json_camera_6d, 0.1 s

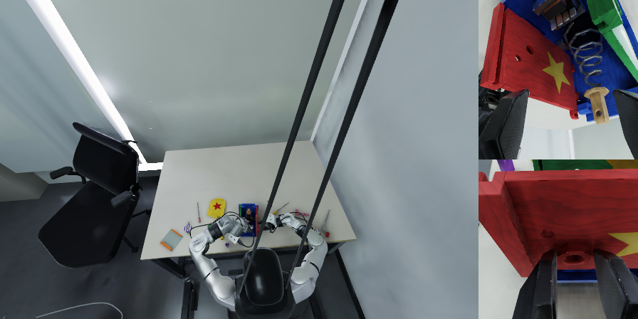R 112 366 1046, -86 32 40, 2 -76 65, 22. L 35 326 978, 30 18 94, -78 -52 35, 58. Camera 1094, -2 -65 -76
{"right": {"position": [0.112, 0.366, 1.046], "rotation": [-0.512, -0.567, -0.646, 0.025, -0.761, 0.648], "gripper": 0.022}, "left": {"position": [0.035, 0.326, 0.978], "rotation": [-0.553, 0.833, 0.011, -0.779, -0.522, 0.348], "gripper": 0.058}}

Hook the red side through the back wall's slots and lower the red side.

{"right": {"position": [0.112, 0.361, 1.049], "rotation": [-0.511, -0.566, -0.647, 0.033, -0.765, 0.643], "gripper": 0.008}, "left": {"position": [0.035, 0.326, 0.978], "rotation": [-0.552, 0.834, 0.011, -0.780, -0.521, 0.348], "gripper": 0.058}}
